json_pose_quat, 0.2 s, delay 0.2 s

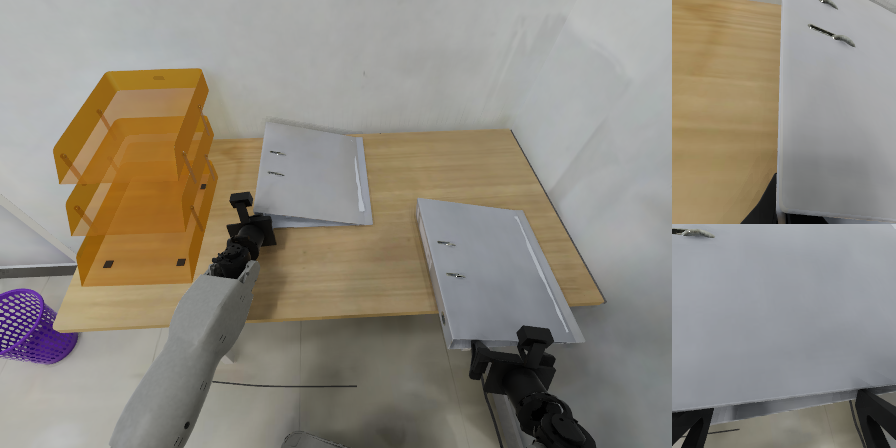R 403 -171 32, 80 18 -57, 17 -98 -7, 87. L 572 402 25, 88 23 -43, 31 -94 13, 3. Base. Head 16 55. Camera 139 73 694, 56 17 -81, 28 -96 -1
{"right": {"position": [0.403, -0.171, 0.032], "rotation": [0.070, -0.884, -0.060, -0.459], "gripper": 0.087}, "left": {"position": [0.572, 0.402, 0.025], "rotation": [0.028, -0.827, -0.168, -0.535], "gripper": 0.003}, "base": [0.000, 0.000, 0.000], "head": [0.274, 0.955]}

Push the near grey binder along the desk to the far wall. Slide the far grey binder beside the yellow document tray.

{"right": {"rotation": [0.070, -0.884, -0.059, -0.459], "gripper": 0.088}, "left": {"position": [0.572, 0.404, 0.026], "rotation": [0.031, -0.827, -0.170, -0.535], "gripper": 0.000}}
